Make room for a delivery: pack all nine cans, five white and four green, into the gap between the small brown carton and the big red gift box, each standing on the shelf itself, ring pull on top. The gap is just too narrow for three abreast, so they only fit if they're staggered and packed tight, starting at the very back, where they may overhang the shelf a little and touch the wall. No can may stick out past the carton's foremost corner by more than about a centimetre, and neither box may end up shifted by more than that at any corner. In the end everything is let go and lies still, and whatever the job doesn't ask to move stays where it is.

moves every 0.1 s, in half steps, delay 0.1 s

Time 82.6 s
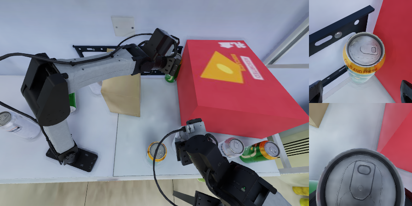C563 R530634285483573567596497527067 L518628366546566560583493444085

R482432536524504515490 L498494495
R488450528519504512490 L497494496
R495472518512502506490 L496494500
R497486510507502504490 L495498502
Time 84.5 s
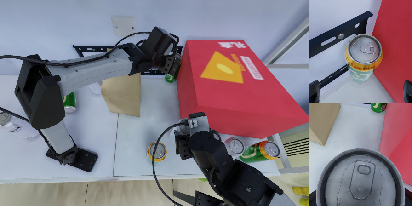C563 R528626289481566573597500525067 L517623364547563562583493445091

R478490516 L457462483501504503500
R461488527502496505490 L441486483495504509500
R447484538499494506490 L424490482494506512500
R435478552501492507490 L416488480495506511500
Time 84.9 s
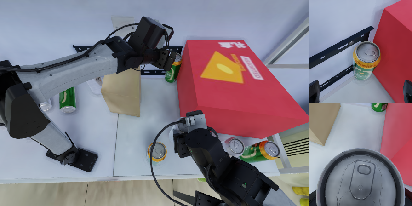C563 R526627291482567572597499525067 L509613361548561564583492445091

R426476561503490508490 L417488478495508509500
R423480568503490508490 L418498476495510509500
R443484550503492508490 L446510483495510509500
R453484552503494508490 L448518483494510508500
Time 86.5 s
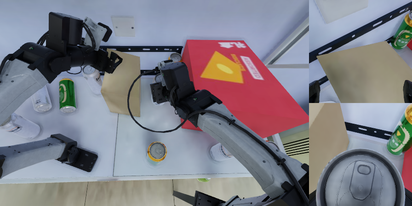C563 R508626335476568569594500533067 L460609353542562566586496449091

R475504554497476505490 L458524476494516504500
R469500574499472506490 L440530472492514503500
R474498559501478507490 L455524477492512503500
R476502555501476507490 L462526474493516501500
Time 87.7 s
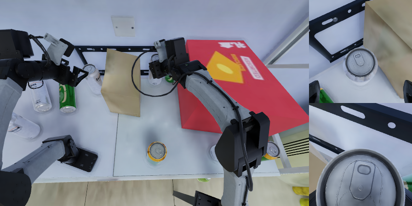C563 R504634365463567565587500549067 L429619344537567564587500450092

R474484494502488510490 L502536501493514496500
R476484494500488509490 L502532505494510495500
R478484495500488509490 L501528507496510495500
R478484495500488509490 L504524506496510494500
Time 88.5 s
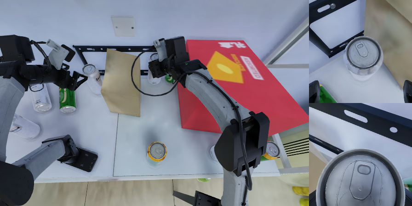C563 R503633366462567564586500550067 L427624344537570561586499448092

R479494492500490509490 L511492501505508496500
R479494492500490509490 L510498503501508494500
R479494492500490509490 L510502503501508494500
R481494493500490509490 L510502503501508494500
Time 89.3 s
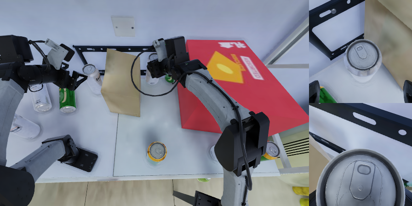C563 R501633365458566563584503553067 L428623343538568563585501448092

R496498498 L508504502498506495500
R496498498 L507504504498506495500
R496498498 L507504504498506495500
R496498498 L505504503497506496500
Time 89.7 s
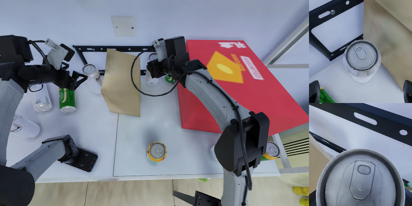C563 R501633365458566562584503554067 L428623343538568563585501447092

R496498498 L505504503497506496500
R496498498 L505506503497504496500
L505504503497504496500
L505504503497504496500
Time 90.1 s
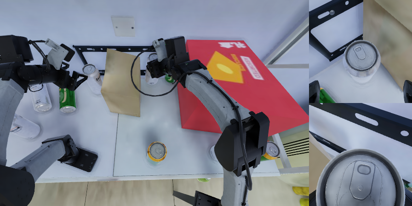C563 R501633365457565562584504554067 L428623343539567563585501447092

L505504503497504496500
L505504503497504496500
L505504503497504496500
L505504503497504496500
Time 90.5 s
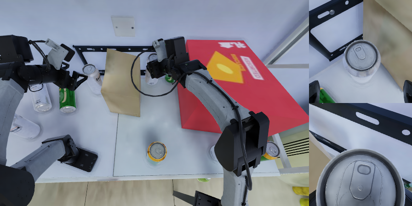C563 R501633365457565562584504554067 L428623344539568562584501446092

L504500502
hold
L502496501
L502496501
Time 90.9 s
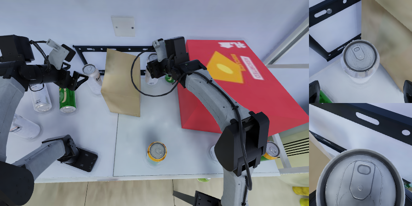C563 R501633365457565562584504554067 L429624344540568561584499446092

hold
R495516518500506500490 L505524512496500498500
R491534536502510501490 L510550525490498497500
R491540545502512501490 L511560528488496496500
R489544553500512500490 L514568534490496497500
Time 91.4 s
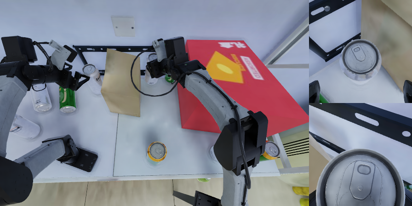C563 R500634366457565563584504554067 L430628345542569559583497445092

R485538551496512498490 L515566541497494501500
R489518539498510499490 L509548536501494503500
R490506529499508502490 L507542535503492504500
R494506517499506502490 L503534538507490504500
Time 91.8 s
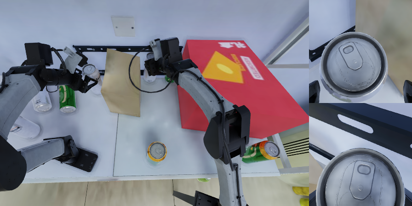C563 R498640373459565564585503552067 L433639349543571555583493444092

R495524511 L504532531505492503500
R497542505497504501490 L502530523503492504500
R498550504 L496504521507492504500
R498558504 L496488516512494504500
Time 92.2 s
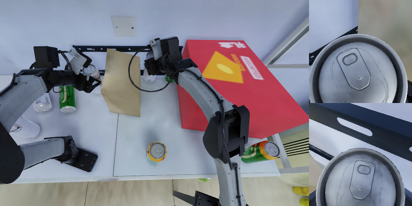C563 R498640374459565564586503552067 L435643352542571557583494445092

R501578498490504497490 L495488511508494502492
R505592494485506495490 L495492506505494503492
R508590488482504491490 L495494502504496502460
R510588485480504490490 L496494500504498502460
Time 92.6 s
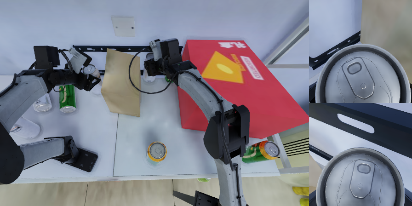C563 R498641374458563565585504552067 L435642354542569559584496445076

R513582471477504488514 L496496500504498502460
R513576457477504488509 L497496501504498502460
R510552458479504489508 L502486514509500500460
R508522457479504492500 L503474529514500498460
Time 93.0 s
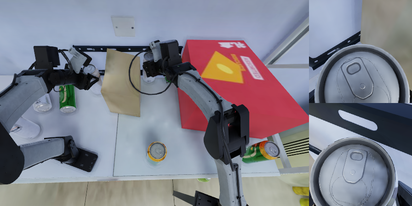C563 R497642373457563565585504553076 L435642354542569559583496445067

R519498458484504492500 L502444528519500498490
R529496452484504492500 L502414528522500500490
R536510447482504491500 L500390527526500502490
R538536452479504489500 L501378530529500501490
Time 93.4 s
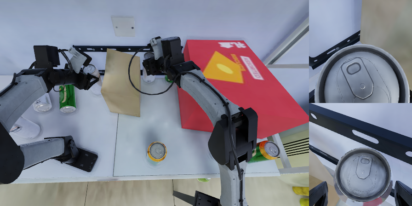C563 R497633371455559568585503553076 L435641353542570558584495445067

R541530447479504489510 L495358522525496504490
R544514440480502490510 L493348510518492505490
R541522447479502489505 L497368510519496503490
R533532461480502490500 L505396512523500498490
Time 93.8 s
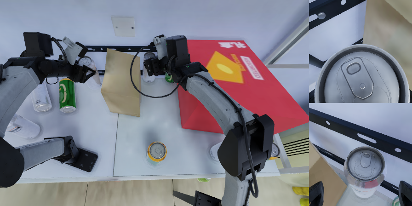C563 R500625365454556569584503554085 L434629354539570559585498447067

R525560472477502488500 L510430512522502496490
R522590475471504485500 L509444513520502497490
R523598476468504484500 L509440518522502496490
R523594478470504485500 L508438520524502497490
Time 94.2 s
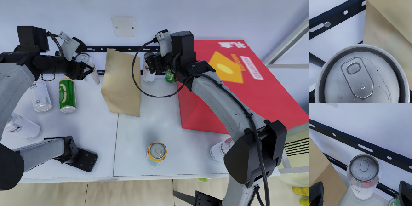C563 R501619364453553571584502554085 L433626353539570559585498447067

R523592478470504485500 L507438522524502497490
R523592478470504485500 L509436522524502497490
R523592478469504486500 L509436522524502497490
R523592478469504486500 L509436522524502497490
R523592478469504486500 L509436522526502498490
R523592478470504485500 L508436524526502498490
R523592478470504485500 L508436524526502498490
R521590477470504485500 L506436523526502498490
R520590479471504485500 L506436523526502498490
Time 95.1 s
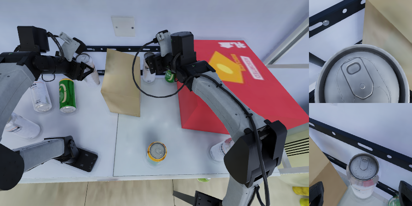C563 R501619364453553571584502554085 L434626353539571559585497447067

R520588479471504485500 L506436523526502498490
R520588479471504485500 L506436523526502498490
R520586479471504485500 L506436523526502498490
R520586479471504485500 L506436523526502498490
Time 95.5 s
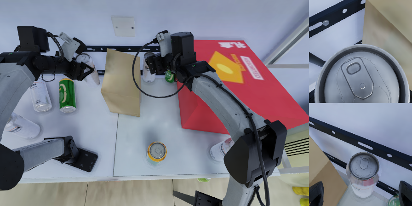C563 R501620364454554570584502554085 L434626353539571559585497447067

R520586479471504485500 L506440523524502497490
R519586480471504485500 L506454519520502497490
R519584480473504486500 L505476512510502498490
R518580482475504487500 L504494505
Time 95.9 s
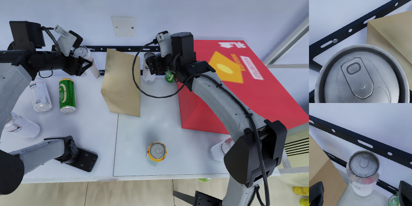C563 R502620364454555570584502554085 L434619356540564565585502447067

R515578483475502487500 L504498505
R515574483476502490500 L503498504
R515572483477502488500 L503498504
R514572485477504488500 L500498504
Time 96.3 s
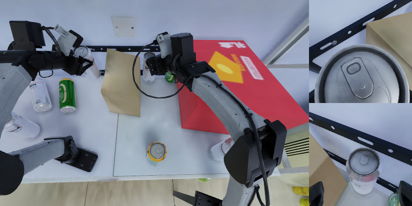C563 R502621363454556569584502554085 L434618356540564565584502446067

R514572485477504488500 L500498504
R514572485477502488500 L500498504
R514548464476504490507 L497488505497498501490
R514526446476506490507 L494478504490494502490
R515510436479508489500 L492476503487494504490
R514496415479510489500 L495466502486490506490
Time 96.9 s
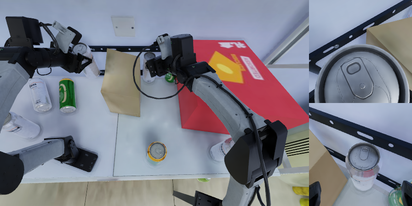C563 R503623361455558568585503553091 L435614356540563566585502447067

R507494398478510486500 L496462495483486507490
R504506386474508485500 L495454493482482509490
R508526414473508486500 L490474493485484508490
R517540414472510484500 L494482495485482508490
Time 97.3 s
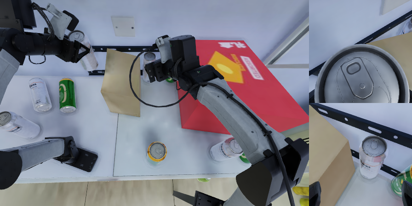C563 R502615349457560567585502553091 L436601357538564567586504449067

R524550409471512483500 L501488494480480508490
R525552389468512479500 L509476496481478511490
R518536408472510484500 L502480501487480509490
R521530410477510484500 L510488503487478509490
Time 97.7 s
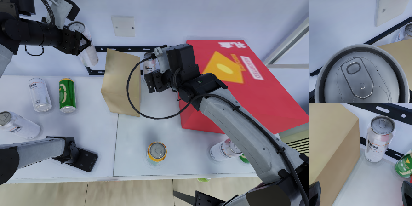C563 R502616338461566564586501551091 L440593356534566567588504452067

R530540405475510483500 L522502505485478508490
R534550389472510479500 L536502509484478510490
R528544411475510483500 L524508510487482509490
R529540412479510485500 L525508513489480508490
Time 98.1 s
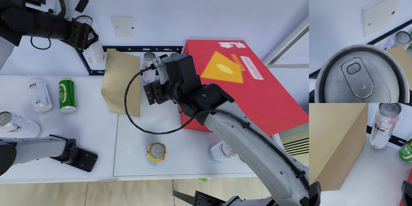C563 R503616326463570562586501550091 L449587355533568566588503453067

R533542409480510483500 L533510515491478509490
R534548394476510481500 L550510516493480510490
R530540414480508483500 L541512516494482508490
R532538415481510484500 L537512521499480506490
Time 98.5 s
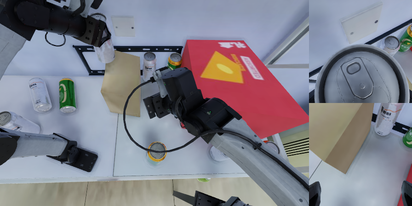C563 R504617314465572560587501550091 L460585354533569564589501454067

R536544413482512482500 L537510524501476507490
R536548399481510479500 L548504529505476507490
R535542414484510483500 L543502531506480505490
R537538418486510484500 L546506528507478504490
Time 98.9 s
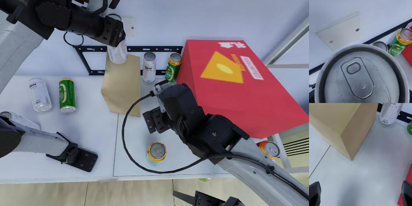C563 R504617303466574558587501550091 L471585354533570564589499455067

R538540416489510483500 L548506529511474505490
R537540406489510483500 L558504532513472505490
R536538424489510483500 L544504532513474505490
R540536426490512484500 L544510532513472505490
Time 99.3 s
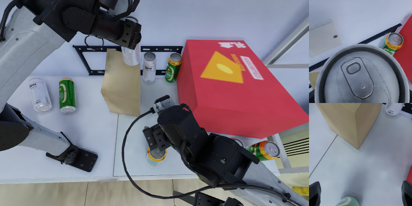C563 R504618291465573558586501551091 L483586353533569564590498456067

R542540423491512482500 L543516531513468505490
R543544407491510482500 L552520531516466504490
R543538432491510482500 L536516530515470505490
R548536441493512483500 L524534528513468509490
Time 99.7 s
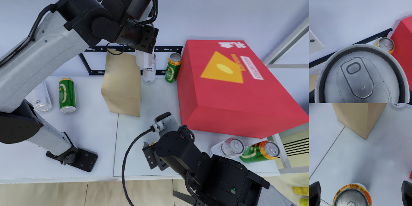C563 R505618279463573558585502552091 L494589352531568566592498460067

R547536443494512481500 L511548531512466511490
R547538430494512481500 L511564531512462515490
R545534442494510481500 L504568531511464517490
R547536461495514479500 L510588525508468520490
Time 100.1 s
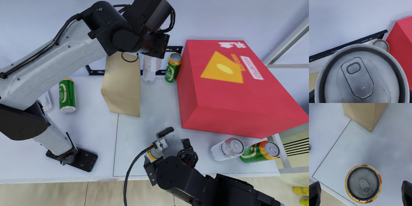C563 R505618269461572557585504553091 L501594352527568569594497467067

R545542474496514478500 L507596522509468518490
R541544472497512479500 L505598521511466519490
R541542476497510479500 L497582523511468517490
R542534488499510479500 L494582524514468516490
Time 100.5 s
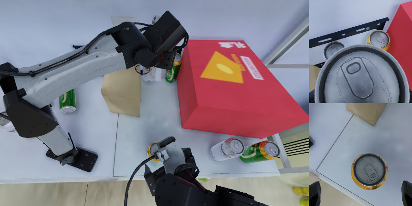C563 R506620264462573557586505551091 L507606351521570568596498472067

R540528496499510479500 L487586525517466515490
R538530499497510479500 L485596524518466518490
R538530497497508479500 L484584523515470519490
R538530497497506479500 L483586525516470517490
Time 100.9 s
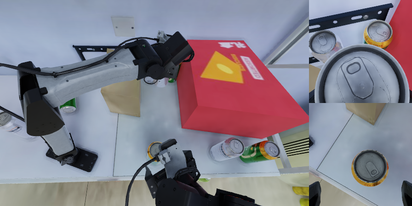C563 R506620264462572557586506550091 L511618351517571569598497479067

R538530497498506477500 L480586526519470516490
R538530497498506477500 L478594525520470517490
R538530497498506477500 L474578525520472519490
R537530499498506477500 L471572530516476517490
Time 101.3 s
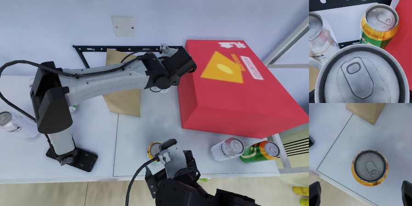C563 R506620264462572557586506550091 L515630351514571570599496485067

R537530499498506477500 L468560536515480514490
R533528497499506479500 L467554539515482514490
R530526498498506481500 L467552535514484516490
R529526497498504481500 L460536531513484518490
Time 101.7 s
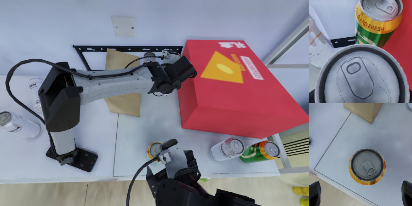C563 R507620264464573558587504549091 L517636352515570570599493487067

R529526497498504481500 L455520526514484521490
R529526497498504481500 L454508524514484521490
R529526497498504481500 L453502521514484521490
R529526497498504481500 L453496521516484522490
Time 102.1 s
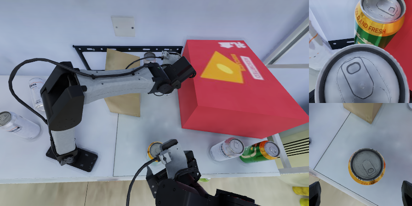C563 R507620264464573558587504549091 L518638354515569571599492487067

R529526497498504481500 L452490523516484522490
R524522497497504483500 L452486523517484520490
R519516498497502487500 L454484524517484520490
R512510499497502492500 L452484523517484520490
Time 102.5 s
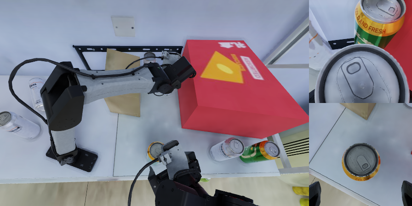C563 R510622263468575558588500548091 L518638354515569571599492487067

R507506499 L452484523517484520490
R504504500 L452486523517484520490
R504504500 L452486523517484520490
R504504500 L452486523517484520490
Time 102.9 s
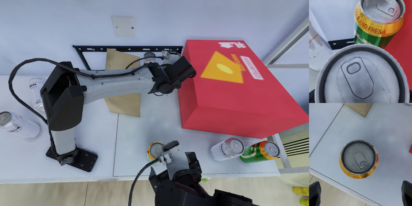C563 R511623263470576558588499548091 L518637354515569571599492487067

R503504499 L452486523517484520490
R503504499 L452486523517484520490
R503504499 L453486521517484520490
R503504499 L459486519515486519490
R503504499 L465488516514488516490
L471488512513490514490
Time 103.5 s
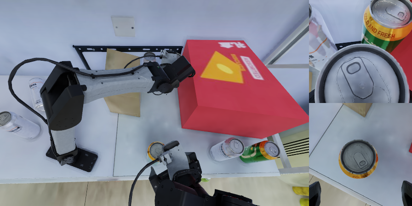C563 R511623263470576558588498548091 L515637355511568573599495490067

L476488512512490511490
L477488511512490511490
L477488511512490511490
L477488511512490511490
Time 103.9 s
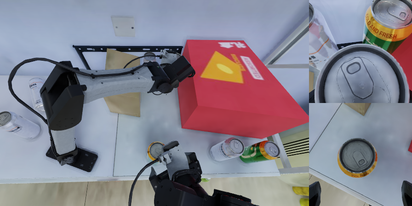C563 R511624263471576558588498547091 L515637355510568573599496490067

R484522514499496502500 L469490525518494514490
R469544525499494502500 L465492538525496517490
R465548525499492502500 L464494540524498515490
R460554529499492506500 L467510546522496518490
R458552535500492509500 L476518551520498519490
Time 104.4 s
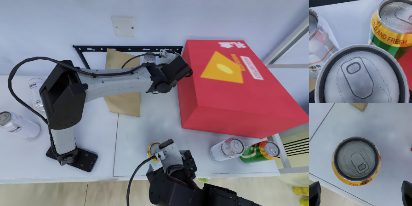C563 R509631266473578557588495547091 L512639359508565576599502488067

R466538527500492509500 L485512542518496514490
R466534523500492509500 L488522532514496512490
R466530523501492512500 L483534525511494514490
R471530521502492510500 L478546520508492515490
